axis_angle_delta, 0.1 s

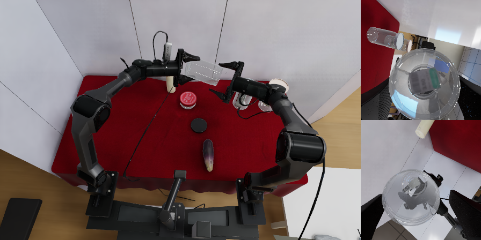R 371 -152 336, 52 82 -24, -77 32 -55, 99. L 419 -60 338, 27 -94 -21, 27 -14 95, 82. Camera -195 -33 976, 50 3 -87, 5 -100 0

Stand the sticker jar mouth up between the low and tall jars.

right position: 1.3 1.2 0.1; rotation: 0.10 -0.19 -0.98 1.2; gripper: 10.0
left gripper: 6.9
